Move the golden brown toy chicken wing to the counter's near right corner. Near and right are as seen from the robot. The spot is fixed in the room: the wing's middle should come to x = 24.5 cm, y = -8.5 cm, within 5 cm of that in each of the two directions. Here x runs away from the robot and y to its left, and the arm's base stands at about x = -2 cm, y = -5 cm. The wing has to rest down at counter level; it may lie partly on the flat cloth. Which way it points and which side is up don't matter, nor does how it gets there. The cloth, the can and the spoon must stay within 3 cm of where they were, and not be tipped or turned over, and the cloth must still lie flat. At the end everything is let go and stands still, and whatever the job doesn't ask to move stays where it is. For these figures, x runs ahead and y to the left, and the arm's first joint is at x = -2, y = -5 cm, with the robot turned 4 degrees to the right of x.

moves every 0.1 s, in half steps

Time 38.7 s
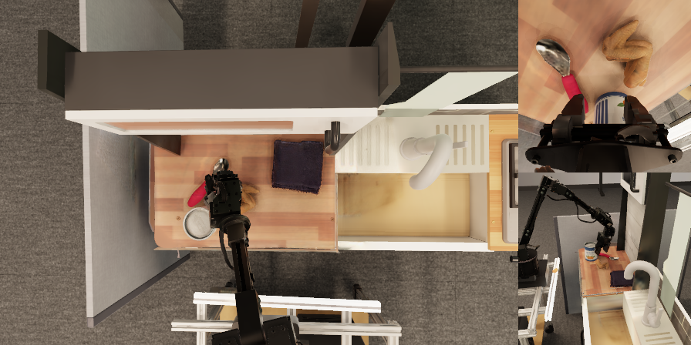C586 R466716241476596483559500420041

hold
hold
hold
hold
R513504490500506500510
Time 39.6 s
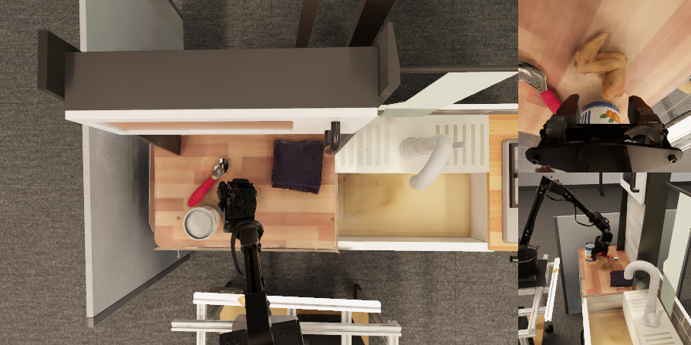C586 R471720237475595482553498415050

R512506498504506499500
R510512499504506501500
R508510499
R506512501
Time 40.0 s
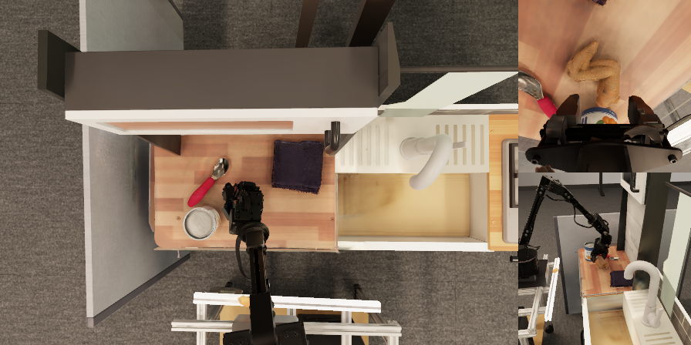C586 R473721237474595484550499413050

R502516502
R502518500
R500514498
R502512500
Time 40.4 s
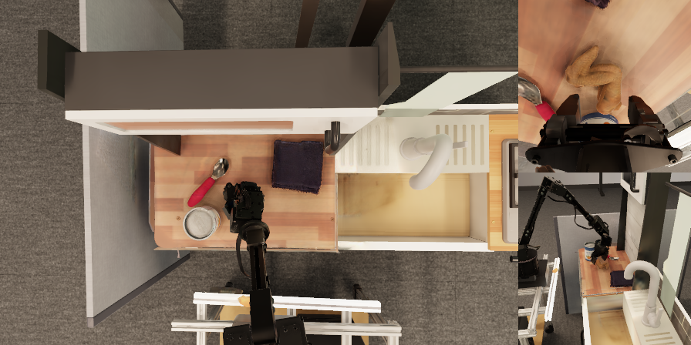C586 R473723237473595485550500413050

R502516500
R500514500
R500512498
R500510500
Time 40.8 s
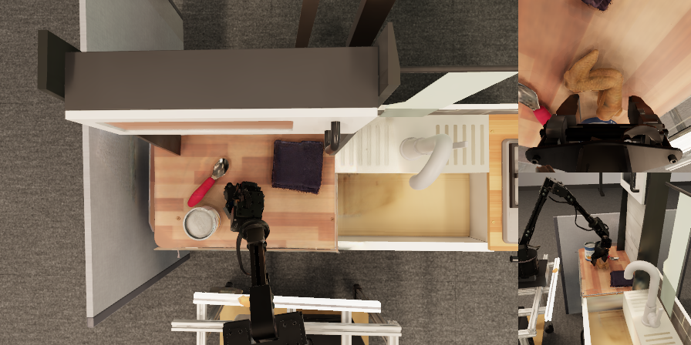C586 R473726237473595485550500413050

R502508502502500498460
R500504502502500498460
R500502502502500500465
R500502502502500500476
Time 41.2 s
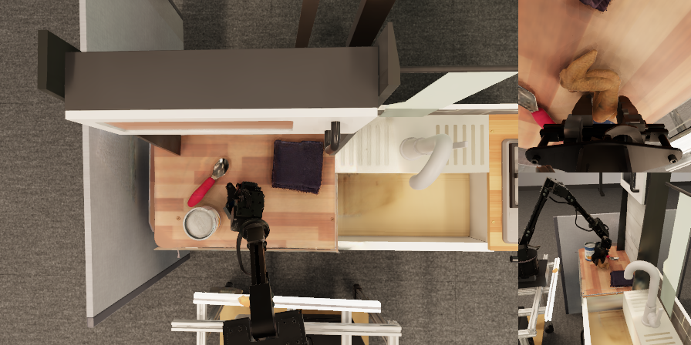C586 R473726237473595484550500413025

R502502502502500498477
R500502500502500500477
hold
hold
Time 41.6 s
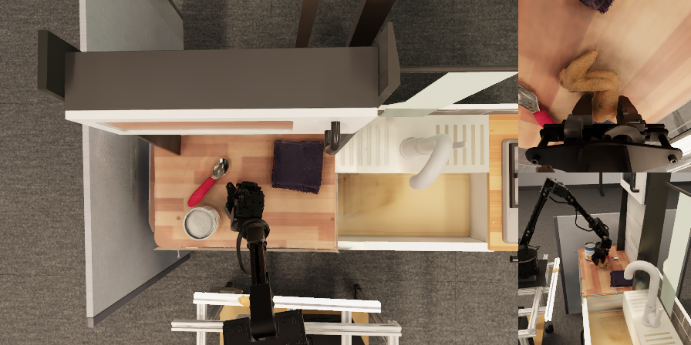C586 R473726237474595485550500413024

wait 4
R500478500
R500454500
R518436495
R532424495
R526450498
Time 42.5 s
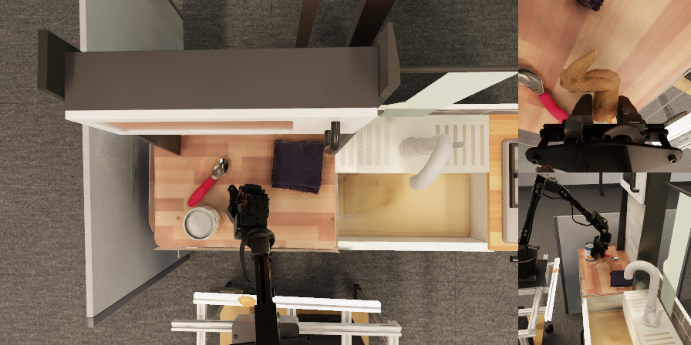C586 R476717236473595486550502414024

R512478502
R504492497
R504492499
R502492500
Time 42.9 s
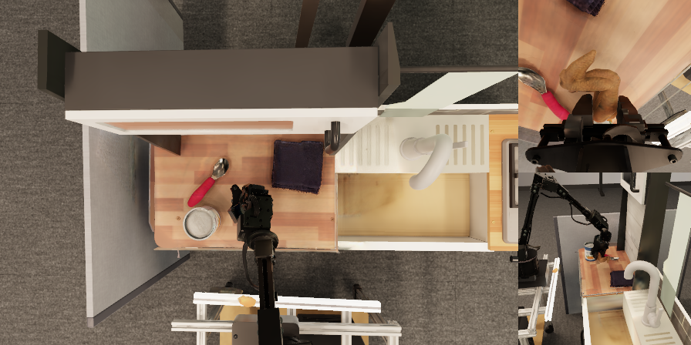C586 R477716236473595486550502413024

R502492500
R502494500
R500496500
hold
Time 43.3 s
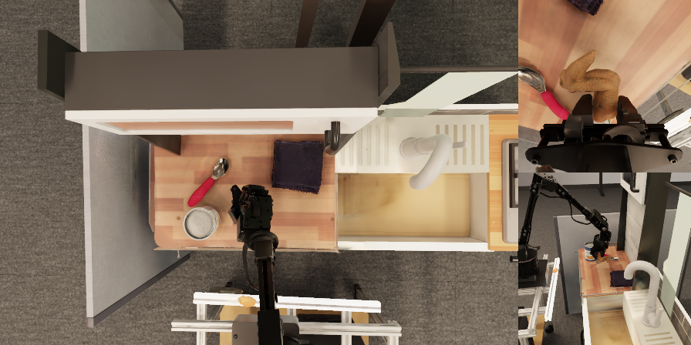C586 R477715236473595486550502413024

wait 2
R520490495
R537484489
R557484486
R568490482
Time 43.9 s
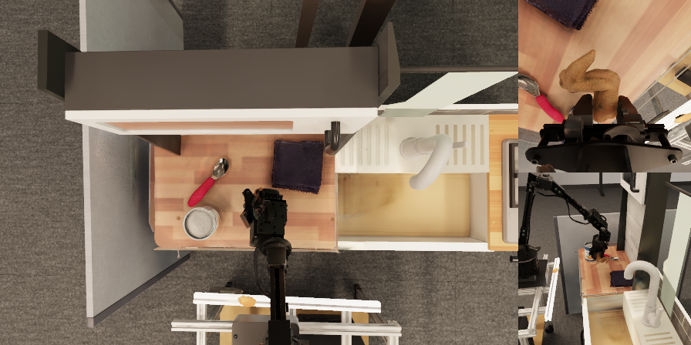C586 R485713234474595486550501413024

R556494484
R559502485
R564508483
R556508484
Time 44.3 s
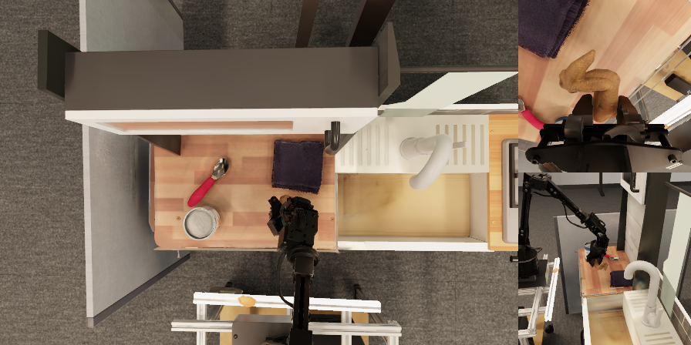C586 R497713230474595486549501413024

R549518487
R545528487
R533522491
R519532493
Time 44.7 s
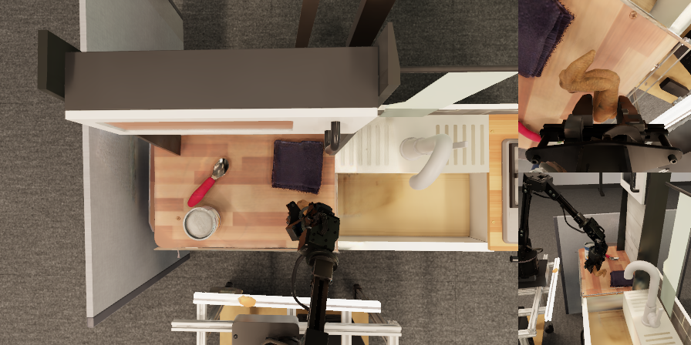C586 R504715228473595486549501413024

R511538494
R507532495
R504528497
R502526498
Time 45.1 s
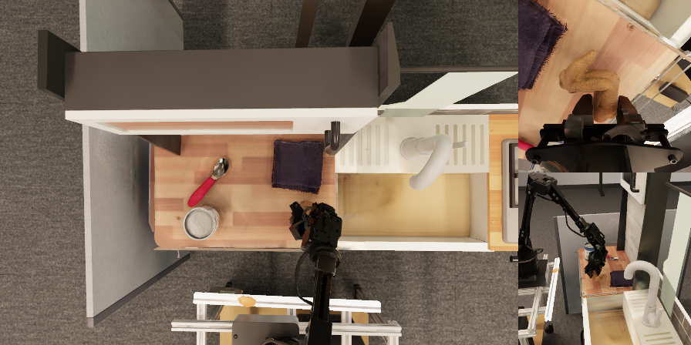C586 R506720228474595486549500413024

R500526498
R500522500
R500522500
R500518500
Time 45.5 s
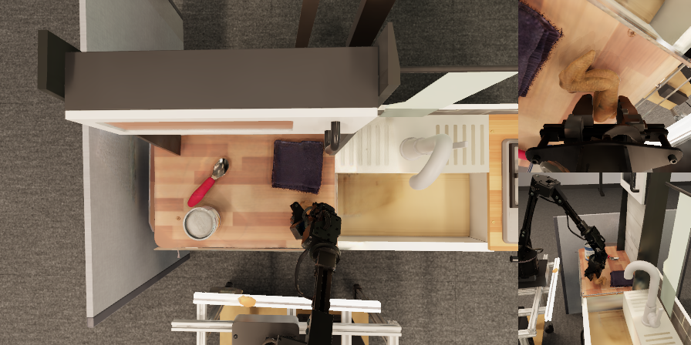C586 R506723228474595485550500414024

R500518498
R498518500
R498516500
R498512500
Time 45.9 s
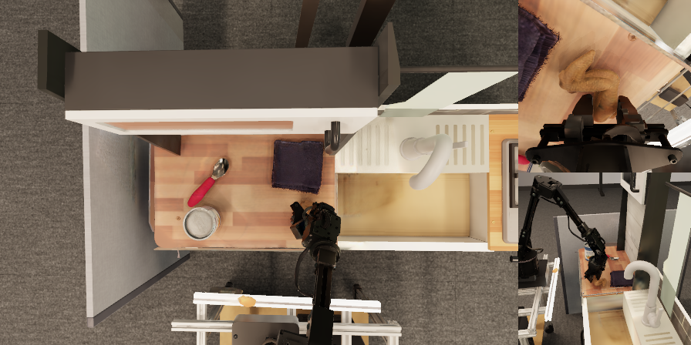C586 R506725228475596485550500414024

R498510502
R498508500
R498506500
R498508500
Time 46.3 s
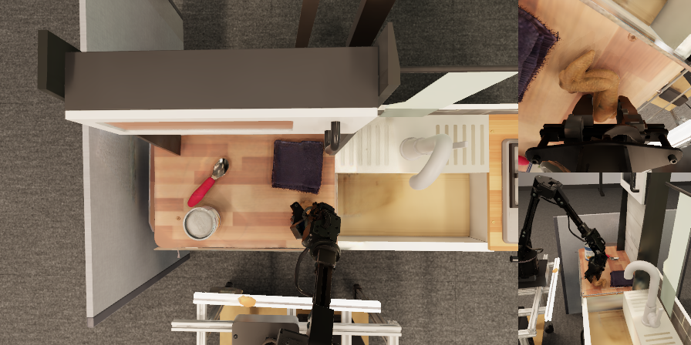C586 R506725228474595485550500414024

R498506502
R500504500
hold
hold
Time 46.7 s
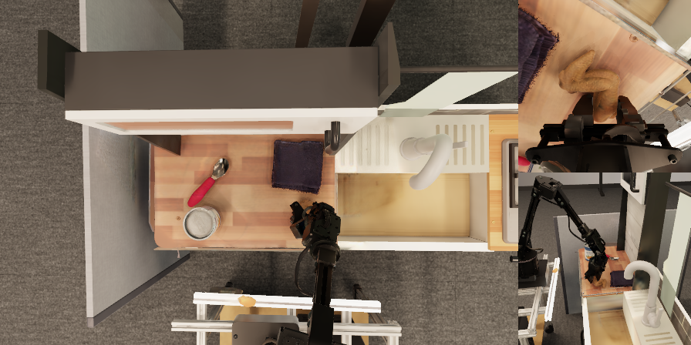C586 R506726228474595485550500413024

R498502500500500500528
R500502500500500500528
R500500500500500500521
hold
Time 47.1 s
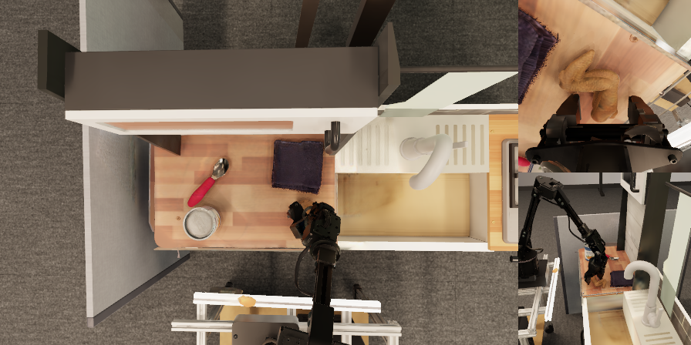C586 R506726228474595485550500413050

hold
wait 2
R500464500
R500428500
R503396504
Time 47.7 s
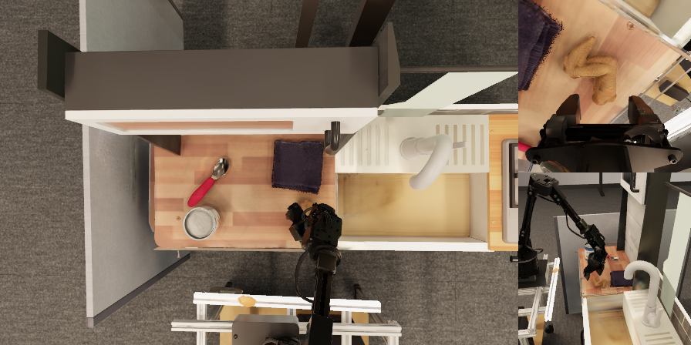C586 R505719227472595484549500413050

R505380505
R505422505505498495500
R505468505505498495500
R502492500
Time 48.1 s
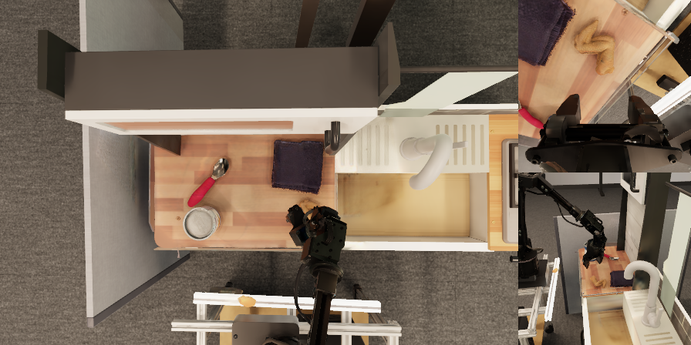C586 R505707227473595486550502413050

R502496498
R502496498
R502496500
R502496500
hold
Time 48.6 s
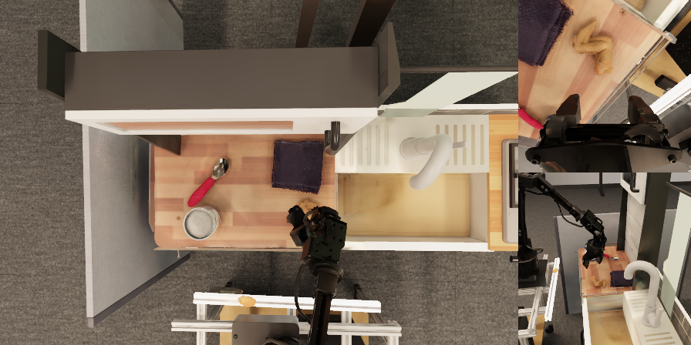C586 R506707227473595485550500413050

hold
hold
hold
hold
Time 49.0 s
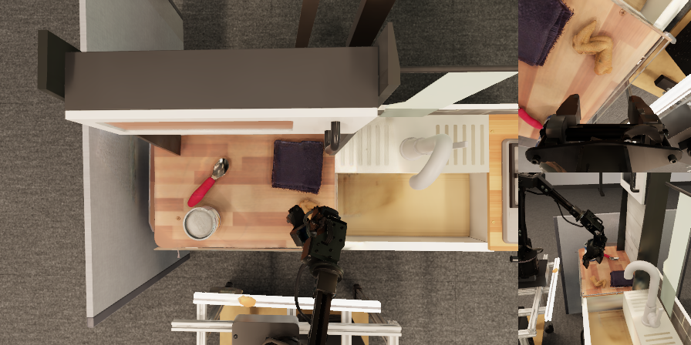C586 R506707227474595485550500413050

hold
hold
hold
hold
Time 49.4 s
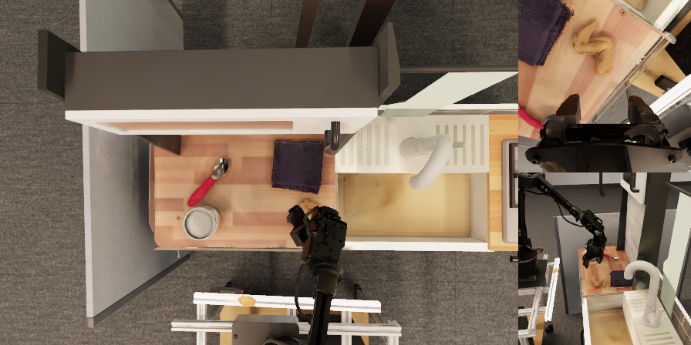C586 R506706227474595485550500413050

hold
hold
hold
hold
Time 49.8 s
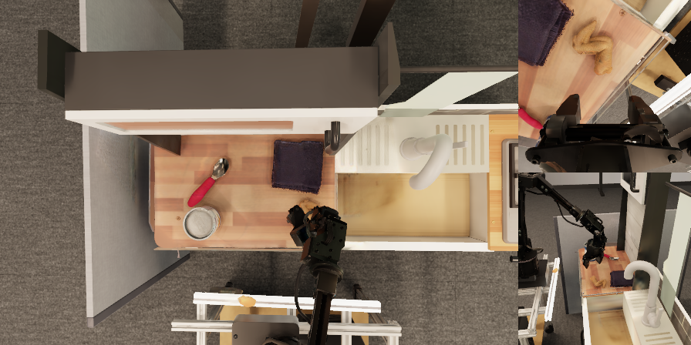C586 R506706227474595485550500413050

done
